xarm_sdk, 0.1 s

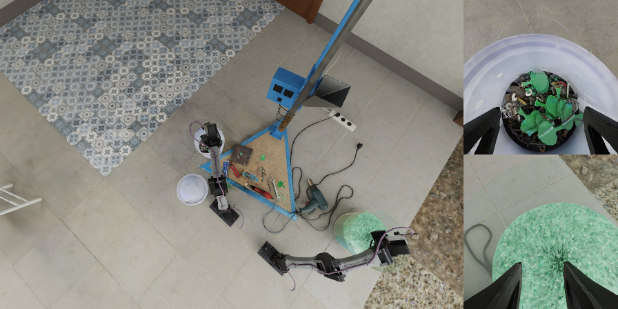R 503 -534 263, 57 -34 -74, -51 -86 0, 36. L 306 645 207, 18 55 -81, 92 -39 -6, 72. Camera 79 228 1362, 19 17 -97, 66 -75 0
right.set_servo_cartesian([502.9, -533.5, 262.6, 180.0, -41.9, -30.9])
right.set_gripper_position(338)
left.set_servo_cartesian([305.6, 644.9, 207.5, -176.1, -35.3, 64.7])
left.set_gripper_position(687)

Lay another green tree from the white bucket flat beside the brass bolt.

right.set_servo_cartesian([502.6, -533.3, 262.5, 180.0, -41.8, -30.9])
right.set_gripper_position(342)
left.set_servo_cartesian([302.7, 688.2, 209.5, -179.8, -42.0, 75.5])
left.set_gripper_position(693)
